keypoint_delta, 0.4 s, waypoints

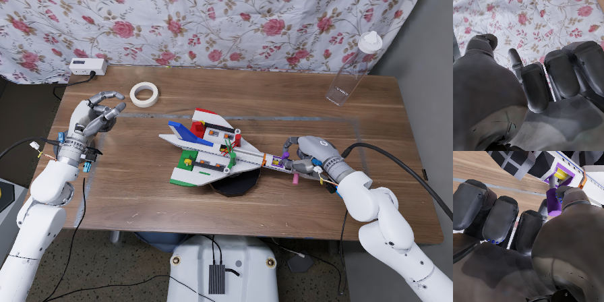R 183 734 331, -48 87 10, -21 -1 -98, 12, tips -34 -157 229, -33 -178 232, -13 -144 135, 8 -147 132, 28 -154 129. L -274 598 432, 94 -2 33, -32 25 91, 20, tips -58 150 223, -58 179 224, -25 147 126, -5 154 128, 13 161 121. Camera 947, 1 90 43, 100 -1 0

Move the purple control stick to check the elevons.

R494504538484498444490489469t500500500i500500500r500500500 L500500500499501504502499495t500501500i500499500
